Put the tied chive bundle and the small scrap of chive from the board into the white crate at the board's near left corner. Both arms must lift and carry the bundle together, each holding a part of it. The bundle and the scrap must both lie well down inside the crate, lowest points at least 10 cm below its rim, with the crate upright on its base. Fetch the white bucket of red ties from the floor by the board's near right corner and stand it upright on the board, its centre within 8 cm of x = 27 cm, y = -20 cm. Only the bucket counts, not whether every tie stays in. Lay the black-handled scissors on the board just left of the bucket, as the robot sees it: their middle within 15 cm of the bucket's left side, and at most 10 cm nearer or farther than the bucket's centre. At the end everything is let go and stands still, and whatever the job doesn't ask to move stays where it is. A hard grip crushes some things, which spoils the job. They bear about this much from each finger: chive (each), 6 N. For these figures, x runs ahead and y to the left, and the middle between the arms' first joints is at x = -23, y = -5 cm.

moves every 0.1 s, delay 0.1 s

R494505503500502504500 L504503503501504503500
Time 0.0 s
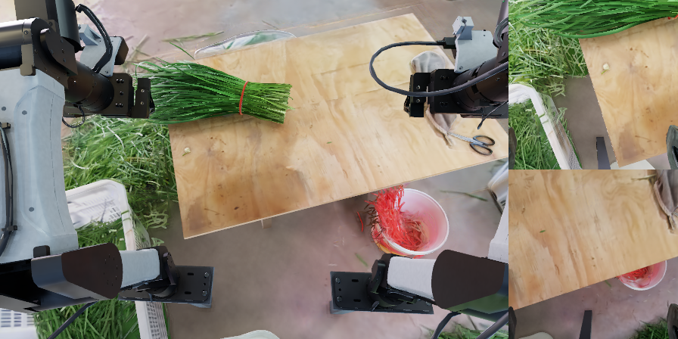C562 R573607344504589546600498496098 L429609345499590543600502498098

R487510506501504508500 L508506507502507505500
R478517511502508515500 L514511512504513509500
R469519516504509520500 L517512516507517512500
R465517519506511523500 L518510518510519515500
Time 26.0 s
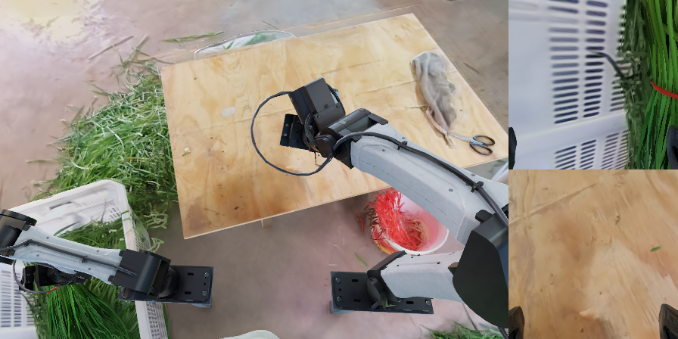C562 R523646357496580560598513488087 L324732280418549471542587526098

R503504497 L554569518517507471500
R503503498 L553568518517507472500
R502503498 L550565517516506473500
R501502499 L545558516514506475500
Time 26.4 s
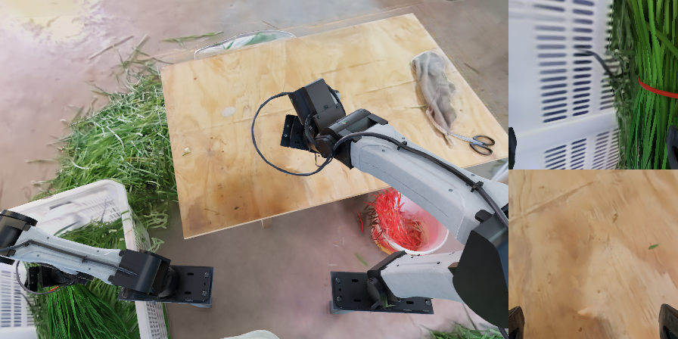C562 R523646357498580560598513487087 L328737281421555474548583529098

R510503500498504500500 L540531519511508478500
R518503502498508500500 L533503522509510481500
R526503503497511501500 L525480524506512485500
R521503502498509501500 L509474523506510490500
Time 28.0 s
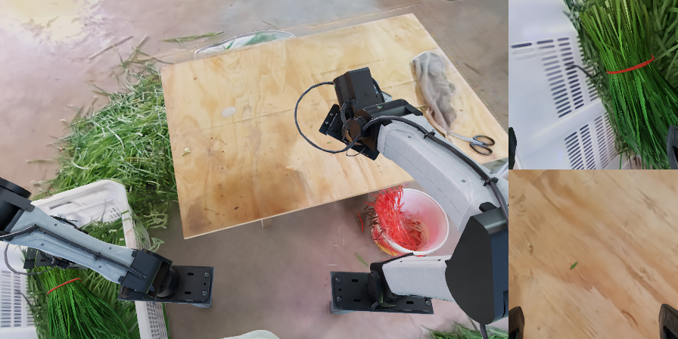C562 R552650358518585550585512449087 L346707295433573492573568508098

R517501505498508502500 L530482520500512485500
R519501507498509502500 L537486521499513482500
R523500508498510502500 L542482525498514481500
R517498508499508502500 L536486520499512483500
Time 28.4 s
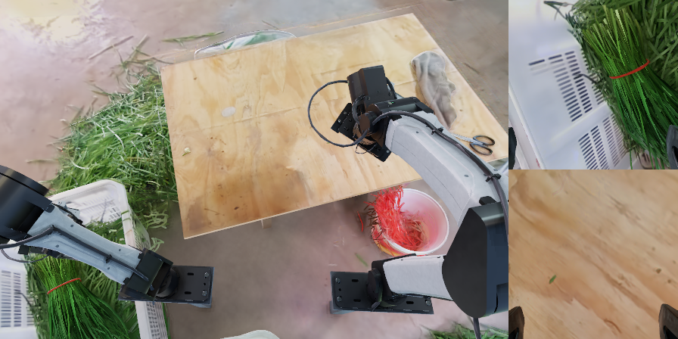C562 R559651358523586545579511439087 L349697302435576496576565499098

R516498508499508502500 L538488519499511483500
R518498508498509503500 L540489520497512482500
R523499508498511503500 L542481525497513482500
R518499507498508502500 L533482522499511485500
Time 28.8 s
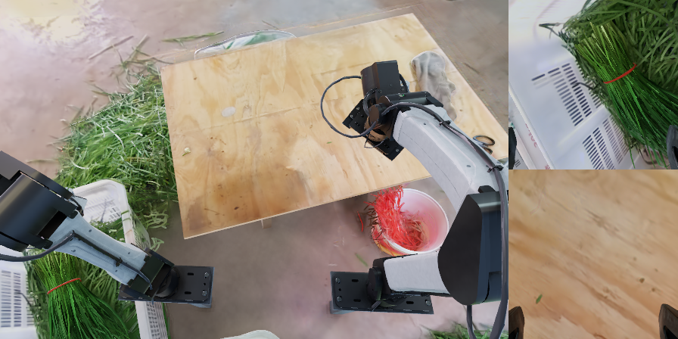C562 R567651359527587541571511431087 L356691309440580500580560489098

R517500507498508502500 L533481519498510485500
R518500507498508503500 L538484518497510483500
R524501508498511503500 L542479522496512482500
R518500507499508503500 L536481518498509485500
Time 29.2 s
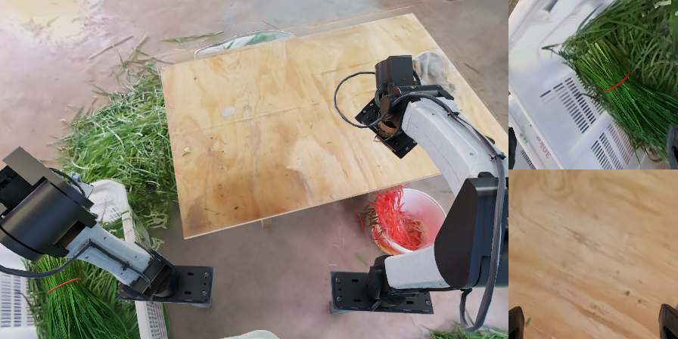C562 R574652359530588536563510423087 L361683317444583504581555478098

R520501508498509503500 L537481515498508485500
R525501508498511503500 L541482514496508483500
R524501508498511503500 L539483513496508484500
R529502507497513503500 L540479516497508485500
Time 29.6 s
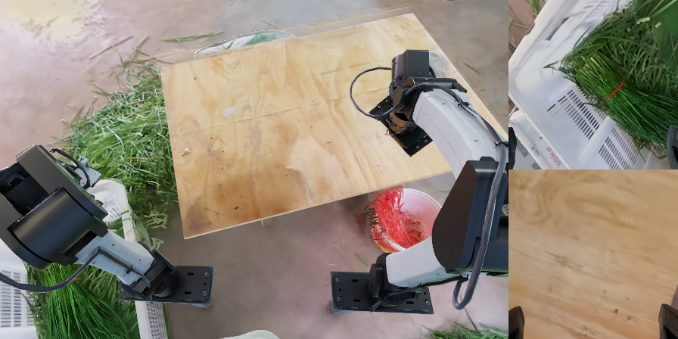C562 R583653360533589530553509416087 L367677325449586506580550468098

R532503507497515503500 L543479513496508484500
R540503509496517503500 L548479515495509483500
R543504507496519503500 L550478516495510483500
R542505506495519503500 L553481514495510483460
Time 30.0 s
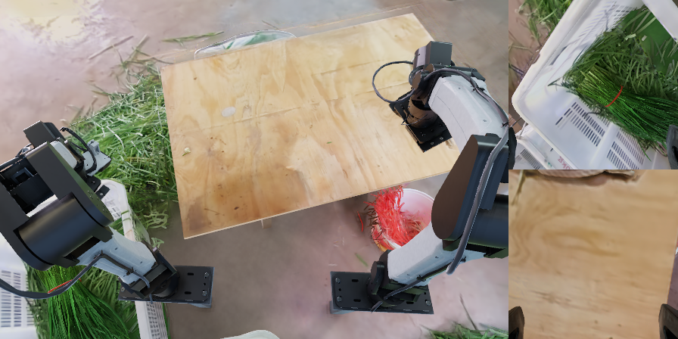C562 R595654362535591521537507407087 L374671334454589508579545457098

R542505505495519503500 L555483511494510483460
R542505504495519503500 L556486510493510483460
R543506503495519503500 L556487509493510482472
R542506502494520503500 L557491508493509482482
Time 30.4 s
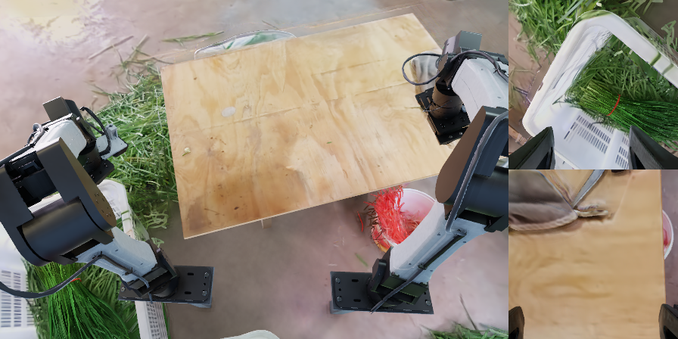C562 R609655364536592511517505402087 L386666343460591511574539445036

R542507501493520503500 L558496506491509481495
R542508500493520503500 L560502504490509481500
R541510498493519503500 L559504503489509481500
R541511497493517503500 L559503501489509481500
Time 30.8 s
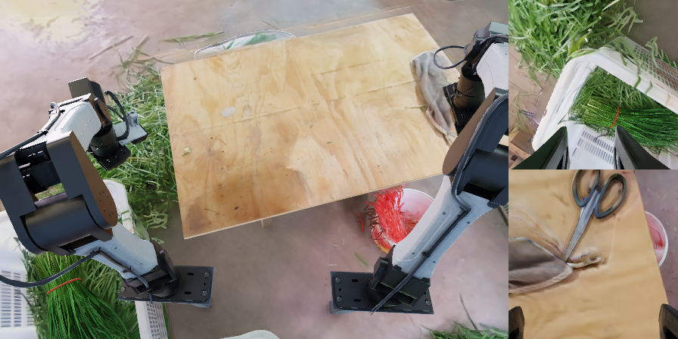C562 R626656367536593500493502400087 L400665353468594512567531433031

R540512497493515503500 L558502502489509482500
R539514497493511503500 L558501501489509482500
R539516496493508503500 L557501500488508482500
R538518496494505503500 L556500499488508482500
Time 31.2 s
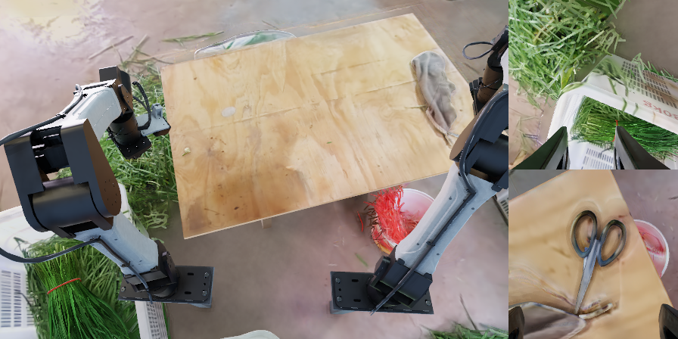C562 R639657368535594495481501402087 L412666360475596512560525424031

R538520496494502503500 L556500499487508483500
R523517495494500503500 L543499491488505485500
R509514495494498503500 L540499489488504485500
R498510494494497503500 L538499486488504486500
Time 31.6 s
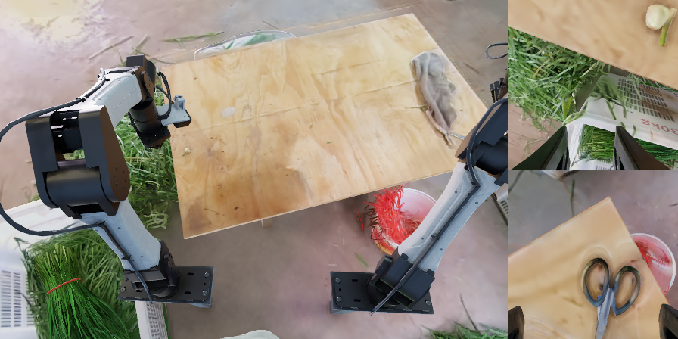C562 R649661367534594491476499403087 L424666367482598511553519417031

R496507498496497502500 L538498489488504486500
R497506500497497502500 L533498486488503487500
R498506500497497502500 L529497484488502488500
R498506500497497502500 L526497482488501488500
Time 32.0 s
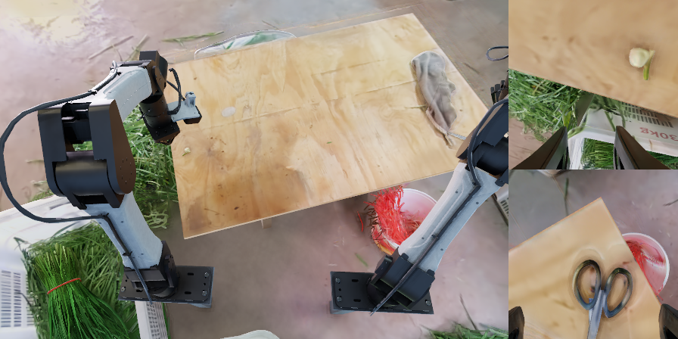C562 R649661367533594490477498403087 L429667370485598510549516414031

R498506501498498501500 L526497482488501489500
R498505500 L526497482488501489500
R498503501 L525497481488501489500
R499502500 L523497481488500489500
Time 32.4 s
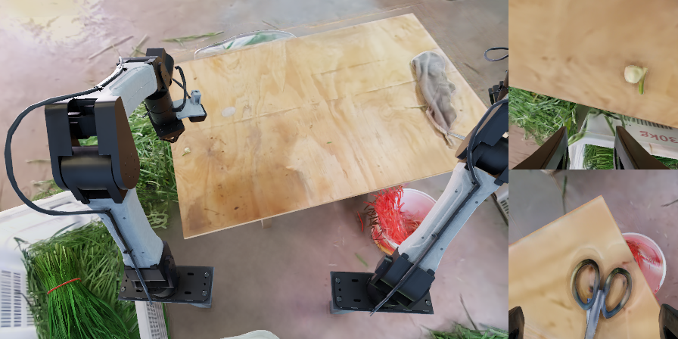C562 R649662367533594489479496402087 L433667371487599509547514413031

R500502499 L522496481489500489500
R500502499 L523497481489501489500
L520496479489500489500
L518496478489499490500
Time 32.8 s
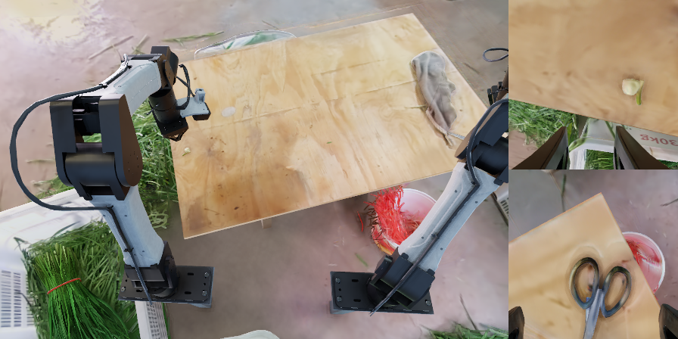C562 R648662367532594489479496402087 L435667373489599509545513412031

L515496477489499490500
L514496478489499491500
L514496478489499491500
L514496478489499491500
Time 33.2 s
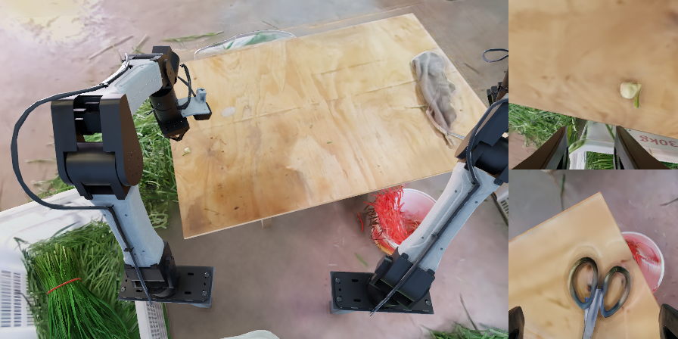C562 R648663367532594489479495402087 L436667373490599508545512412031

L513497478489499492500
L511499479490499493500
L508500481491499495500
L505501485493499497500
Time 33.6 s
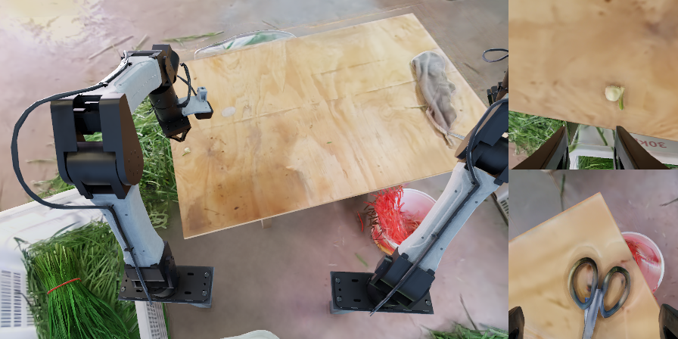C562 R648663367532594488479495402087 L438666370496600503546505411031

L502501490495499499500
L501500494
L499500498
hold
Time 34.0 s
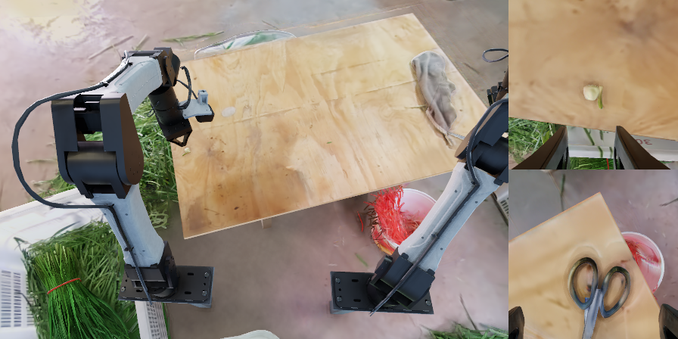C562 R648663367532594488479495402087 L439667367497600498547500412031

hold
L499499502
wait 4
R499509496 L500509500501496500500
R498518491500502500500 L501518499501492500500
R498523491 L502527498500491500500
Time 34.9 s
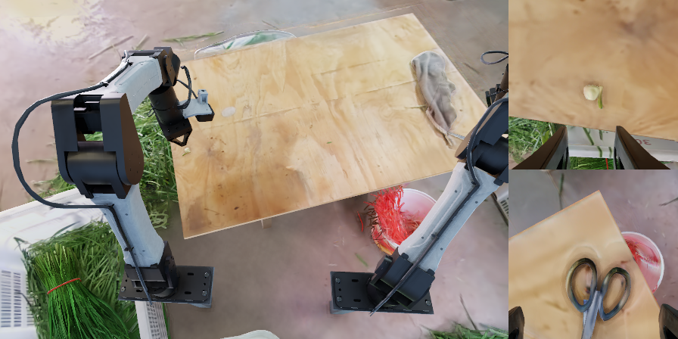C562 R647669365530594485479491403087 L439668367497600499549501413031

R503512499505502497500 L502529498500492500500
R507497507508502494500 L502523500501494500500
R509492509509502494500 L501520501501496500500
R508491508508501494500 L501517502
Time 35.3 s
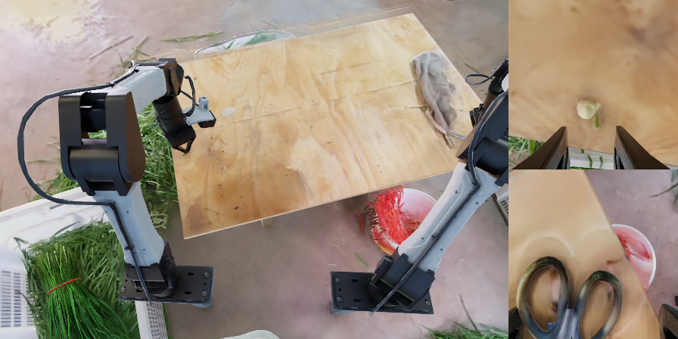C562 R645678363529594483479489403087 L439674366497600498555500417031

R506492506506501496500 L501515501
R505495504505501497500 L500515499
R505497504504501498500 L500514498
R503499502503501498500 L500515497
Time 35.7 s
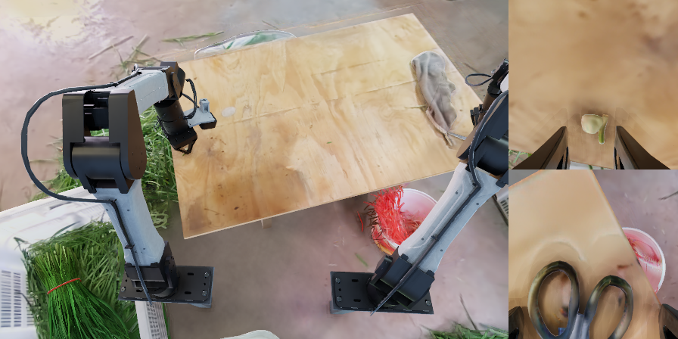C562 R646679364531594486479493403087 L439677367497600499556501417031

R502499501 L500513497
R502502500 L500510497
R501505500 L500506498
R501507499 L500505497
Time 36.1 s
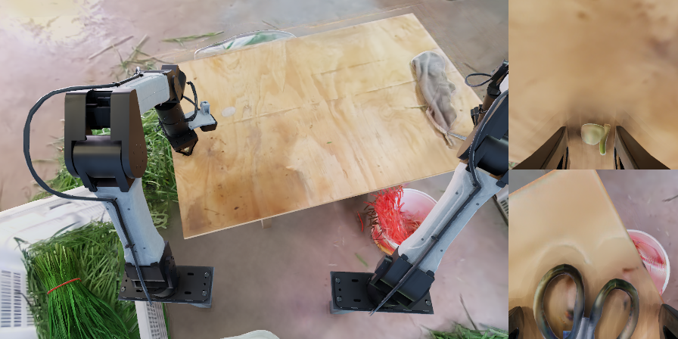C562 R647679365533594488478495402087 L439679367497600499556501417031

R500508499 L500505496
R499507498 L500505497
R499507498 L500503497
R498507497 L500503498
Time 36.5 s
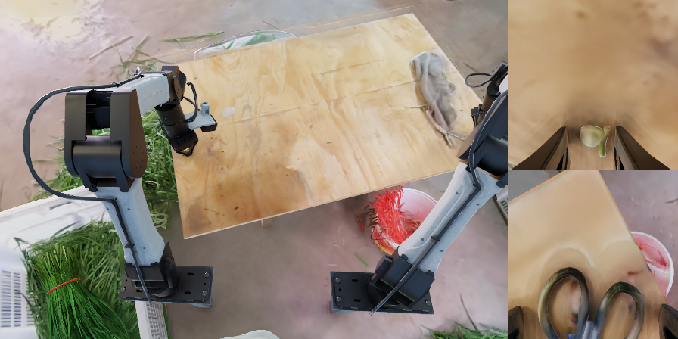C562 R647679365534593489478496402087 L439680367497600499556501417031

R498507497 L500503497
R498507497 L500503497
R498507497 L500503497
R498507497 L500503497
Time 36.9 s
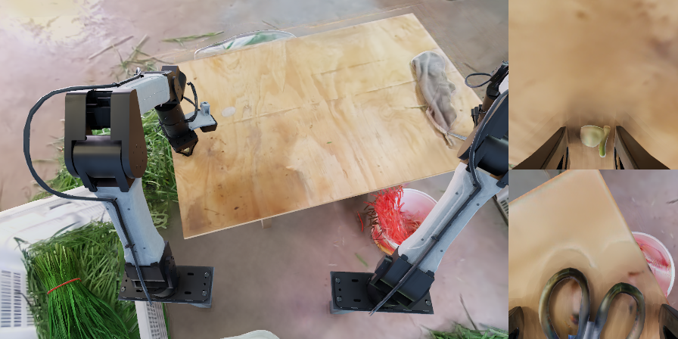C562 R648679365534593489478497403087 L439680367497600499556501417031

R498506497 L500503497
R498506497 L500503497
R497507497 L500503497
R498506497 L500503497
R498506497 L500503497
R498506497 L500503497
R498506497 L500502497
R498506497 L500502497
R498506497499501502495 L500502497500500500495
R498506497499501502495 L500502498500500500495
R498506498499500502495 L501502497499501500495
R498506499499500502495 L501502496499501500495
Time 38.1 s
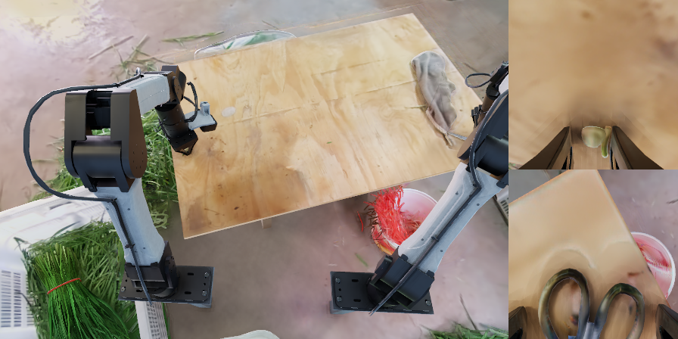C562 R648679365534593489478497403082 L439680368496600500556502417026

R498506499499500502495 L501501495499501499495
R498506499499500502495 L501501495499500499495
R498505499500500502495 L501501496499501500495
R498506499499500502495 L501501496498501500495
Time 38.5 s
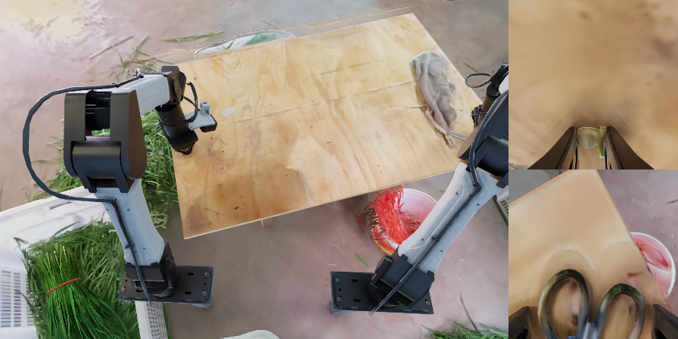C562 R648679365534593489477497403075 L439680367497600500556502417019

R498505499499500502495 L501501497
R498505499499500502495 L501501497
R498505499499500502495 L501501497
R498505499499500502495 L501501497
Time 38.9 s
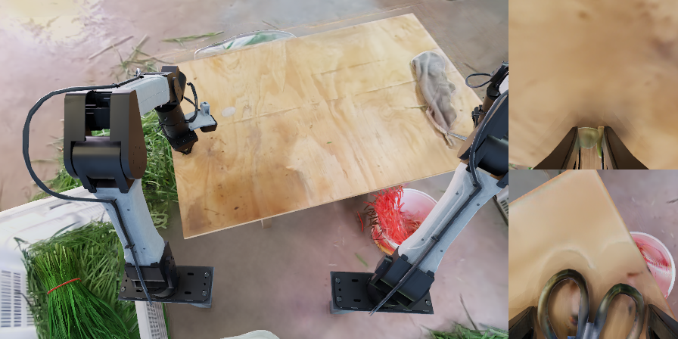C562 R648679365534593489477497403069 L439680367497600500556502417017

R498505499499500502495 L500501497
R498505499499500501495 L500501497
R498505499499500501495 L501501497
R498505499499500501495 L500501497
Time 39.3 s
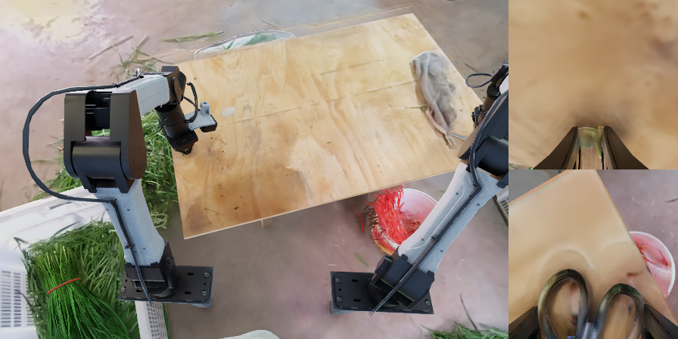C562 R648679365534594489477497403065 L439680367497600500556502417017

R498505499499500501495 L500501497
R502501497499500501509 L500493497
R505497495 L500484497
R510494492 L500473498
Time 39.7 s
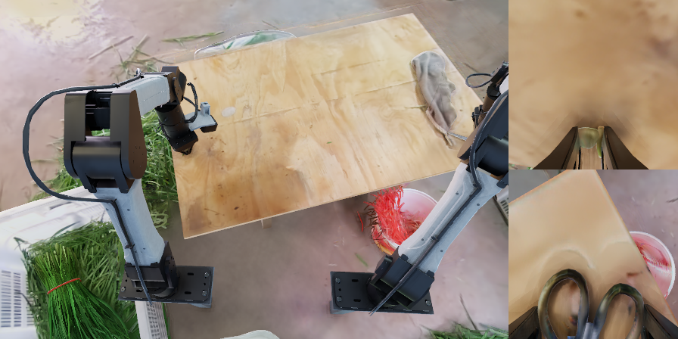C562 R648679365533594489477497403065 L440680365497600497556499417017

R515491488 L499463505
R515478488 L499455512506499500500
R513466491 L499451513507499499500
R509462495 L499459511508499499500
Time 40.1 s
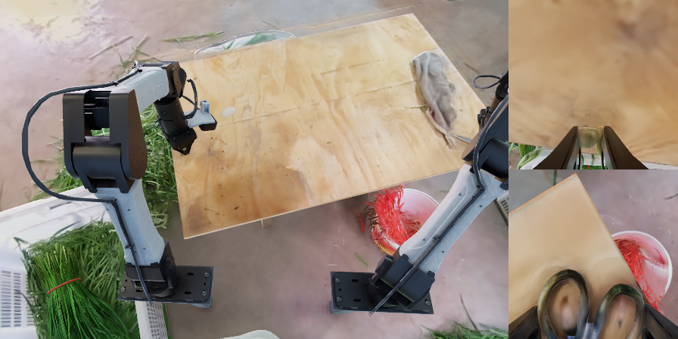C562 R651679361529595487475494403065 L440673364497600492556495417017

R505459501501497496500 L499467510508499499500
R505459505502497495500 L499474510509499499500
R506459507503497494500 L499477512509499499500
R508457509504497493500 L499477515511499499500
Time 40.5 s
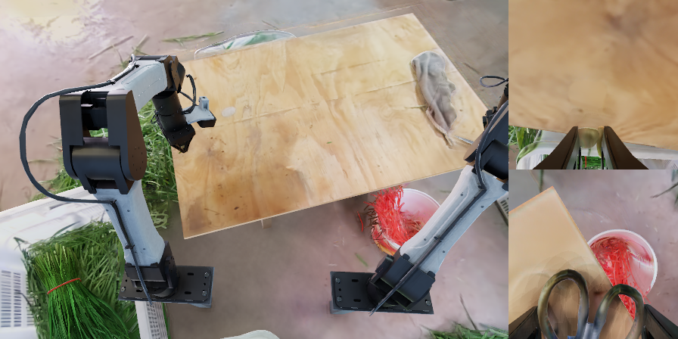C562 R650675359527595484475491404065 L440671363497599489556493417017

R508460508504497494500 L499477516511499499500
R507462507504497494500 L499479515510499500500
R507465508504498494500 L500485512508500500500
R507469507504498494500 L500495507504500500500
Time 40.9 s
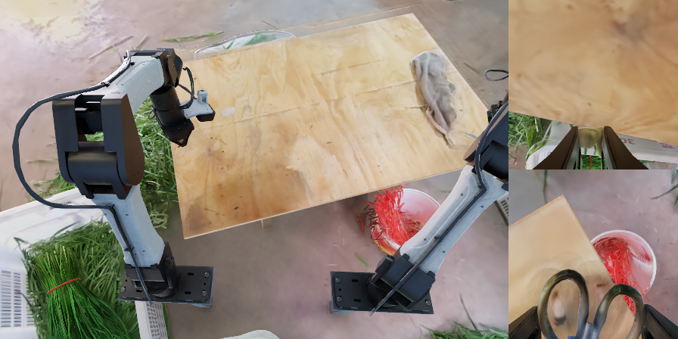C562 R650672359526595484476491403065 L440665366497600498556500417017

R508470507504498493500 L499502503
R508471507504498493500 L499503502
R508471507504498493500 L500503501
R508471507504498493500 L500503500
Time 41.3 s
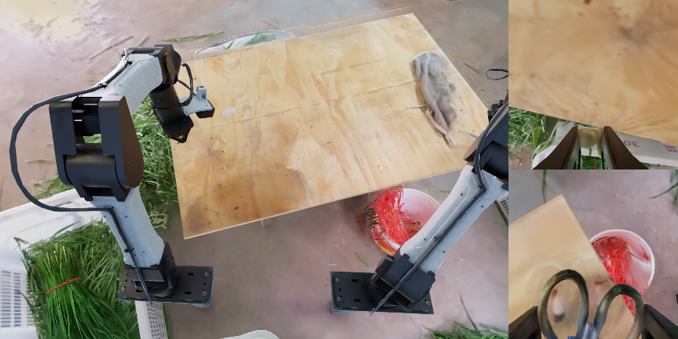C562 R651671360527595485476491403065 L440664367497600500556501417017

R508473507504498493500 L500503500
R506477505503499494500 L499503499
R504481503502499495500 L499503499
R503482502502500496500 L500503499
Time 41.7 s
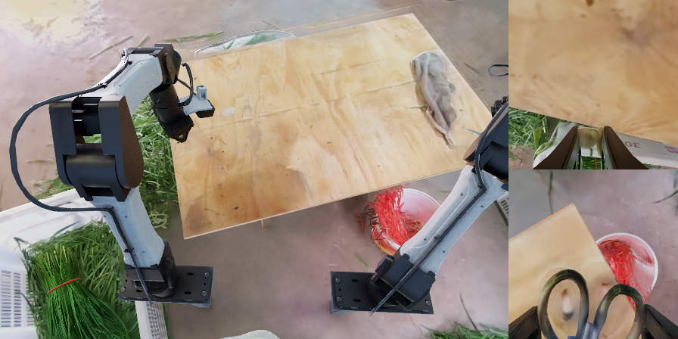C562 R652669361529595486477493403065 L440664367497600500556502417017

R503485501502500497500 L500503499
R502490501502500498500 L500503499
R500496500 L499503499
L500503499
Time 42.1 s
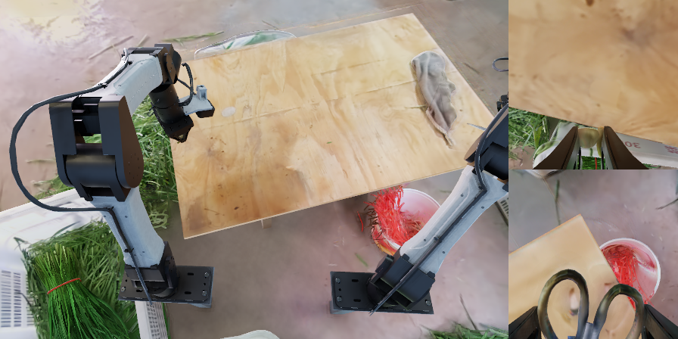C562 R653664361532594489477496403065 L440664367497600500556502417017

R499505499 L500503499
R498506499 L500503499
R498506499 L500503499
R498506499 L500502499
